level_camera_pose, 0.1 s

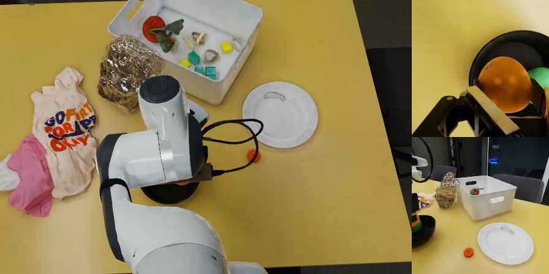R -64 878 292, 5 99 -9, -100 4 -6, 60. Camera 1014, 0 92 40, 100 0 0
R484719323505599491400504494060

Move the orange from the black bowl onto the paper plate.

R503718335504599489400504494021
